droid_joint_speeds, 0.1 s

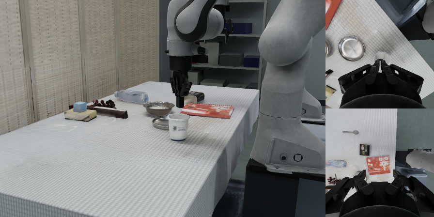R joints 0 -41 -1 -155 0 113 45, 325 -257 299, -1 0 -100, -100 1 1, 85. L joints -7 -20 -6 -167 -2 147 79, 323 184 129, -1 2 -100, -71 70 2, 5. Camera -55 1204 399, 38 -89 -26, -92 -40 0

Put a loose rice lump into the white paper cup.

[0.00, 0.00, 0.00, 0.00, 0.00, 0.00, 0.00, 0.00, 0.03, -0.07, 0.03, -0.06, 0.02, -0.01, 0.05, 1.00]
